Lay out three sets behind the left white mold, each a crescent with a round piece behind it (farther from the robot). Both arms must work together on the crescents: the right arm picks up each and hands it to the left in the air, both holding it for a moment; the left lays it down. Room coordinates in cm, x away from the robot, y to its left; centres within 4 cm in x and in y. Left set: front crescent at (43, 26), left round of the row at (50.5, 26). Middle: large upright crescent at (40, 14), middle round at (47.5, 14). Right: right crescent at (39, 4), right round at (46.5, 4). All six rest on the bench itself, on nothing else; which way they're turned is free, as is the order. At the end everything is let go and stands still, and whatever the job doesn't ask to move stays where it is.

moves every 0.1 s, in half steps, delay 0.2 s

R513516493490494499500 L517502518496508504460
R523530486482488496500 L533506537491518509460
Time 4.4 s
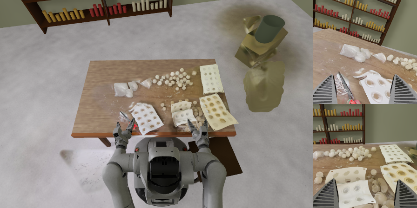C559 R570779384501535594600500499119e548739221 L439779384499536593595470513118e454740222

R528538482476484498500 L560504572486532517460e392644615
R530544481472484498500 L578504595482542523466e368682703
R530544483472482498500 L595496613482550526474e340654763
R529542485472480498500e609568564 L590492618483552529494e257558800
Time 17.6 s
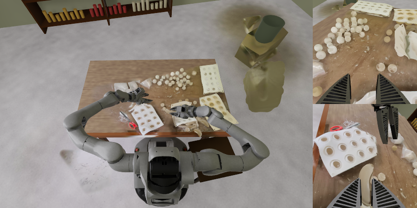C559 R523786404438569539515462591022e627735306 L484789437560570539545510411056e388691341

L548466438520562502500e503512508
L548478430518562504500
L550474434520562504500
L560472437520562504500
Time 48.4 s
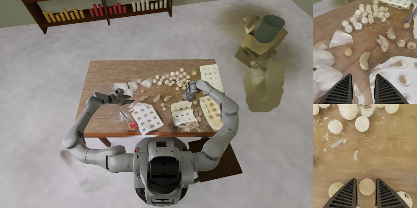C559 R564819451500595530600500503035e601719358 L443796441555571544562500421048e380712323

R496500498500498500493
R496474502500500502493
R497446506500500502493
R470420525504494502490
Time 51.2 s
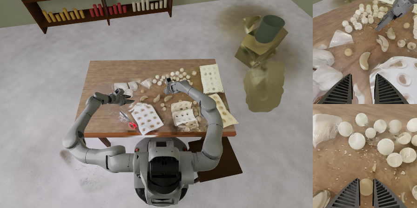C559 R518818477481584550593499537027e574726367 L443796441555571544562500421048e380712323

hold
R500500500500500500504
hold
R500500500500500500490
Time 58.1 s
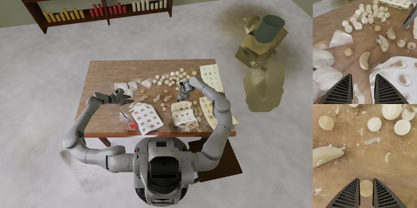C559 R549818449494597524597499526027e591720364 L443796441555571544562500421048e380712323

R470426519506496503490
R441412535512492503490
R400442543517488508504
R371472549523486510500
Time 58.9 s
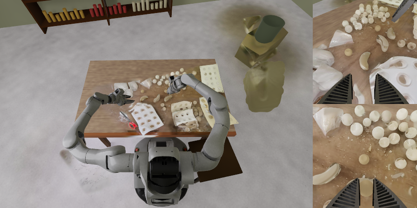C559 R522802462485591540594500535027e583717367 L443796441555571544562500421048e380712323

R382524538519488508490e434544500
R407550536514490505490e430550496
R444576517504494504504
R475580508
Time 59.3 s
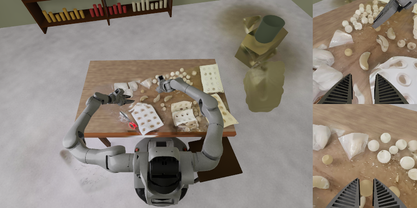C559 R499802471476582551590499543027e574722368 L443796441555571544562500421048e380712323

R496562504500500500490
R496544498
R498524498500500498504
R500512496
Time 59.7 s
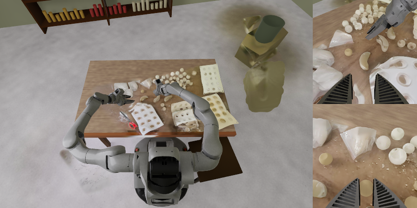C559 R493815474473581553589500545027e565729367 L443796441555571544562500421048e380712323

R500508496500500500490
R502508496
R502508496498500498504
R502508496
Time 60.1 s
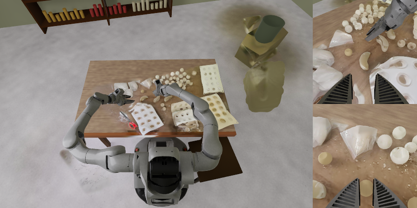C559 R492816475473581553589499545027e564730367 L443796441555571544562500421048e380712323

R505508494498500498490
R505508494
R505508494498498500504
R505508492
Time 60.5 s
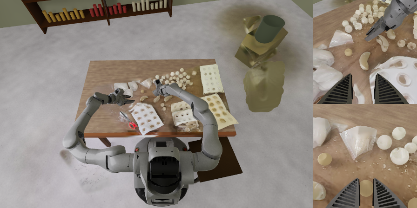C559 R492816475474580553589499545027e563730367 L443796441555571544562500421048e380712323

R505508492
R505508494500500498490
R505508494
R503508494498500498504
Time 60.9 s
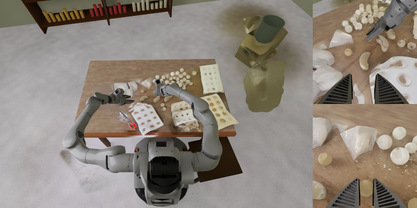C559 R492816475473580553589500545027e564730367 L443796441555571544562500421048e380712323

R502508496498500498524
R502508496498500498524
R507486485498500500516
R512466475
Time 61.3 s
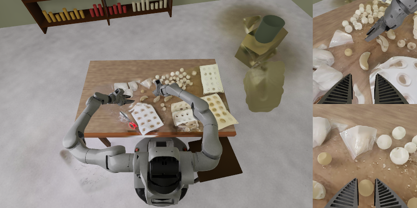C559 R492817475474580553589499545040e565730367 L443796441555571544562500421048e380712323

R529430462
R540402451
R567406448
R589422444e605488469
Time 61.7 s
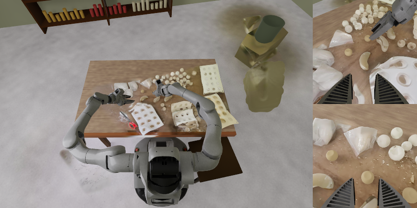C559 R494808468473581552589500545049e574728366 L443796441555571544562500421048e380712323

R599438444e602494461
R600460438
R576474452
R555480471
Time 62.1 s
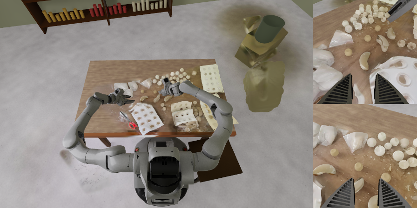C559 R507792459473580553589500546049e591724362 L443796441555571544562500421048e380712323

R527490484
R510496495
hold
hold
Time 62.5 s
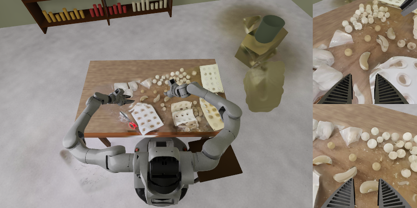C559 R518788452474581553589500545049e602722357 L443796441555571544562500421048e380712323

hold
hold
hold
hold
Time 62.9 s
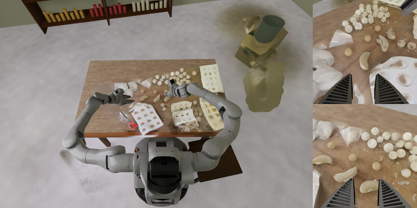C559 R518788452474581552589500545049e602722356 L443796441555571544562500421048e380712323

hold
hold
hold
hold
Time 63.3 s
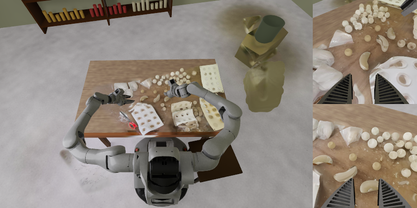C559 R518788452474581552589500545049e602722357 L443796441555571544562500421048e380712323

hold
hold
hold
hold
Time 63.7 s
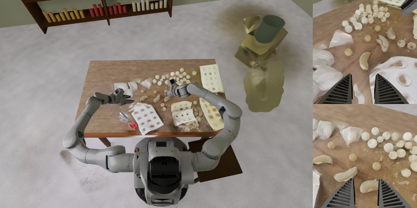C559 R518788452474581552589499545049e602722357 L443796441555571544562500421048e380712323

done
